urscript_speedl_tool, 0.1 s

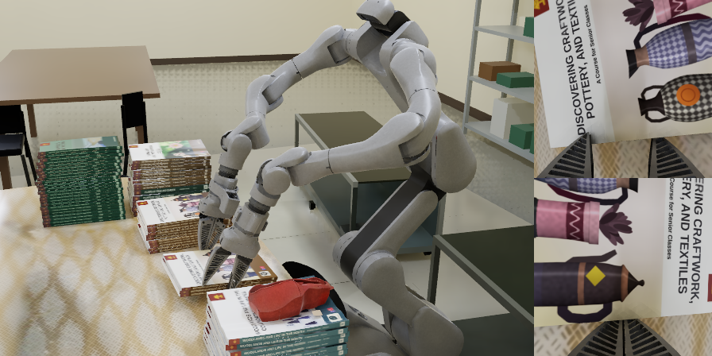R -187 850 1693, -30 94 -19, -86 -35 -38, 0. L -130 835 1474, -44 90 -3, 88 44 16, 62. Camera 893, 0 34 94, 100 0 0

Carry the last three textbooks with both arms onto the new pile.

speedl(in_tool([-0.084, 0.047, -0.109, -0.01, -0.03, -0.03]), a=5) # right
rq_move(255) # right
speedl(in_tool([0.099, -0.082, -0.076, 0.04, 0.02, 0.02]), a=5) # left
rq_move(123) # left
